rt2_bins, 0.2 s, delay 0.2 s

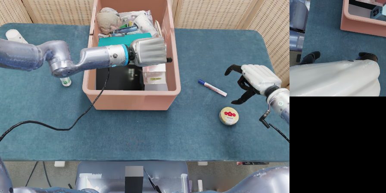R 358 -307 259, 8 44 -89, 98 13 15, 90, tips -2 80 135, -9 154 141, -21 77 98, -34 85 78, -49 82 69. L 452 -52 261, 42 -15 -90, 8 -98 20, 73, tips -11 80 134, 0 142 143, 12 80 93, 28 85 80, 45 83 72. Camera 2 7 845, 47 -5 -88, 1 -100 6

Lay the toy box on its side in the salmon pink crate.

0 128 128 128 128 128 128 6 128 128 128 128 128 128 128 128 128 128 128 128 128 128 128 128 123 122 131 127 125 180 128 128 128 128 128 128 128 128 128 128 128 128 128 128 128
